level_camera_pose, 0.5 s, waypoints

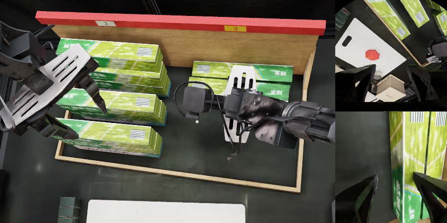R -15 804 268, -11 93 36, 16 -34 93, 53. L -247 542 168, 17 97 -17, 75 -1 66, 52. Camera 850, -20 93 30, 98 21 0
R496701317489593536516466593053 L438635292517597483575499566052

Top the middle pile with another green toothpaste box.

R497701318490593535517466593053 L438637292516597482575500566052
